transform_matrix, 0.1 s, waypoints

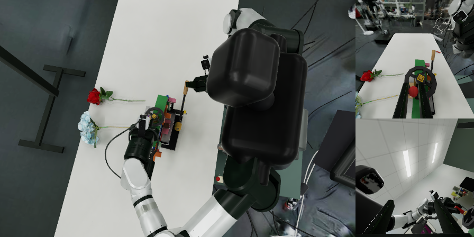R 194 -107 405, 61 37 70, 73 7 -68, 79. L 357 67 313, 4 -87 -49, -100 -5 0, 17. Camera 198 234 1250, 5 -22 -97, -98 -22 0
right matrix: 0.298 0.735 0.610 0.194 -0.927 0.069 0.370 -0.107 0.229 -0.675 0.701 0.405; gripper: 0.079
left matrix: 0.024 -0.999 0.039 0.357 -0.493 -0.046 -0.869 0.067 0.870 0.002 -0.493 0.313; gripper: 0.017

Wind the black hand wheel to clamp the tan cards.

right matrix: 0.300 0.734 0.609 0.194 -0.926 0.072 0.370 -0.107 0.228 -0.675 0.702 0.406
left matrix: 0.023 -0.999 0.031 0.366 -0.501 -0.038 -0.864 0.060 0.865 0.004 -0.502 0.313; gripper: 0.010
